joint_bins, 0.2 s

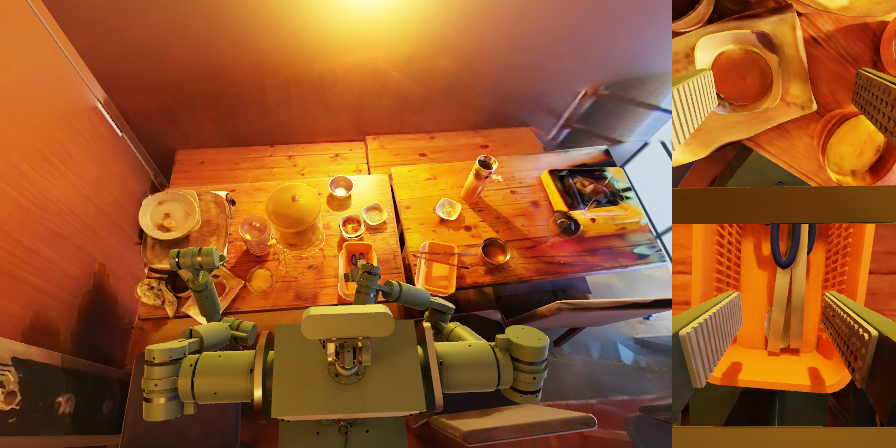R joints 136 -110 26 91 20 -119 -107, 368 -79 96, 29 1 -96, 3 -100 0, 54. L joints -111 -101 100 -135 18 141 -38, 387 443 142, 27 2 -96, 63 -76 16, 85. Camera -119 22 1366, 49 -1 -87, -4 -100 -1

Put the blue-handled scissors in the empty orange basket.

125 132 125 124 126 138 127 168 128 128 128 128 128 128 128 255
